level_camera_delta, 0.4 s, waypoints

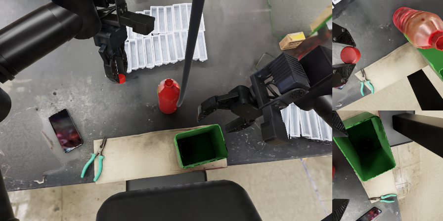R 122 617 107, -55 78 -28, -83 -51 22, 103. L -150 634 270, 0 86 -52, -41 -47 -78, 32. Camera 855, 0 97 24, 100 0 0

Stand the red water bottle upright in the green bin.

R488499582439553518500 L571426512509504501468
